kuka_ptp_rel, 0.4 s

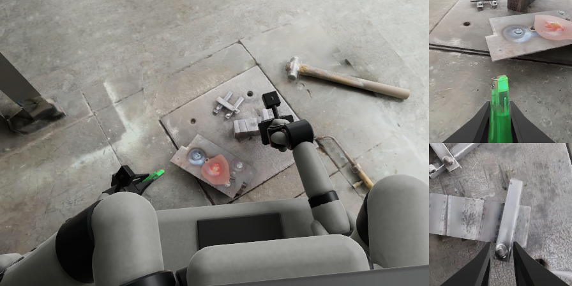R joints 16 12 -11 -113 2 64 0, 440 -141 65, 49 9 -87, 19 -98 1, 21. L joints 4 62 -43 -75 32 -41 -30, 315 239 52, 51 -74 -43, -81 -58 3, 18. Camera 28 69 985, 38 -4 -92, -10 -100 0

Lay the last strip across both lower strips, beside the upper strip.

R: PTP_REL {A1 0.06, A2 -0.20, A3 0.06, A4 -0.09, A5 -0.08, A6 -0.67, A7 0.01}
R: GRIP(0.0)
L: GRIP(5.3)
